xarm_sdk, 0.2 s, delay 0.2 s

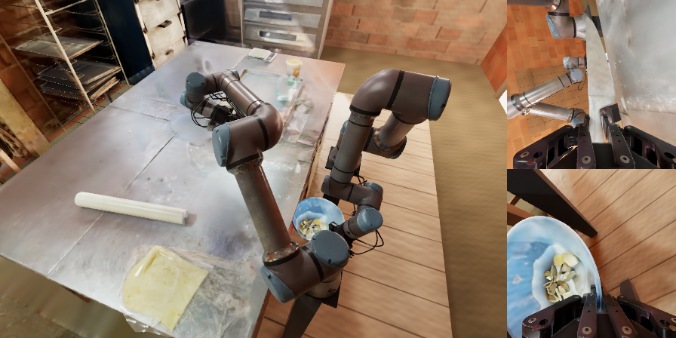R -38 74 -111, 25 -17 -95, -79 53 -31, 6. L 425 -106 232, -94 -6 -35, 35 -23 -91, 25. Camera 77 727 949, 25 -63 -73, -93 -37 0
right.set_servo_cartesian([-38.5, 74.0, -110.9, -162.2, -0.2, -123.9])
right.set_gripper_position(56)
left.set_servo_cartesian([424.6, -105.8, 232.2, -110.9, 13.4, 88.5])
left.set_gripper_position(243)

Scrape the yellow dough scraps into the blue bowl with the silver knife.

right.set_servo_cartesian([-38.4, 74.1, -110.8, -162.3, -0.2, -123.8])
right.set_gripper_position(0)
left.set_servo_cartesian([427.8, -105.6, 233.2, -110.9, 13.4, 88.5])
left.set_gripper_position(0)
